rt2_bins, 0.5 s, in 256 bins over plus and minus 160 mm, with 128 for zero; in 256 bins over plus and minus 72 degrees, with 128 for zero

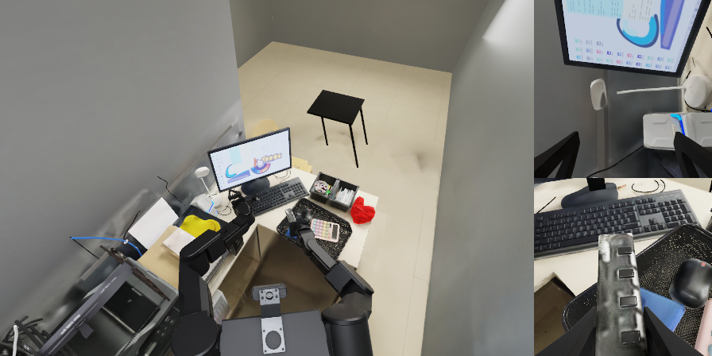R 582 -159 144, 81 19 -55, 18 -98 -7, 37. L 688 150 272, 87 45 -18, -12 -16 -98, 81. Camera -113 0 1316, 66 -3 -75, -8 -100 -3

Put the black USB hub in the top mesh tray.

0 108 26 99 123 132 89 255 128 128 128 128 128 128 43
